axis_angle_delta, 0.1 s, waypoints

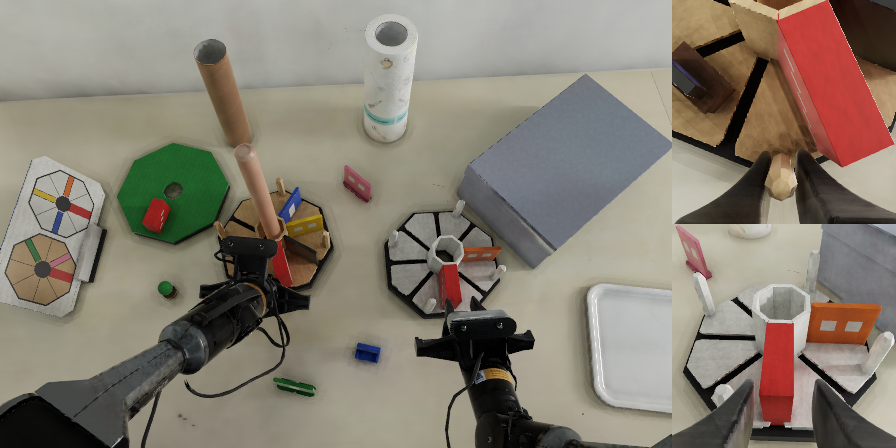R 249 -167 91, 85 1 -52, 1 -100 0, 33. L 304 140 53, 39 -6 -92, -16 -99 0, 13. Camera 70 22 865, 39 0 -92, -5 -100 -2

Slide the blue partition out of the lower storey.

right position: 0.0 0.0 0.1; rotation: -0.04 0.96 0.27 0.6; gripper: 3.3
left position: 0.2 -0.1 0.5; rotation: -0.71 -0.62 0.35 0.8; gripper: 0.0
